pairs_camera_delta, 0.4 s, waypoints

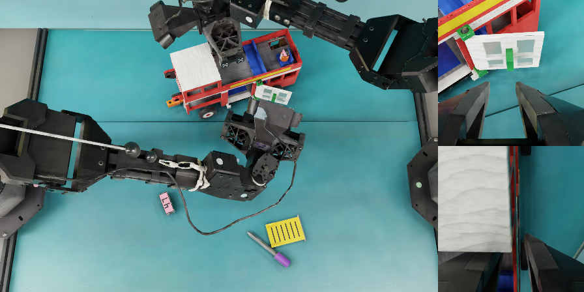R 6 -198 796, 6 32 95, -32 -89 32, 15. L 97 -70 786, 24 -65 72, 95 30 -4, 21. Camera 809, -1 -29 -96

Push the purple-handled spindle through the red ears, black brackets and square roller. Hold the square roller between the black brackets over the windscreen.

R: position x=-1 y=-1 z=-3 rotation rx=+0.2 ry=-0.3 rz=+0.0 grip=+1 | L: position x=-21 y=+17 z=-5 rotation rx=-3.5 ry=-12.8 rz=+13.9 grip=+13
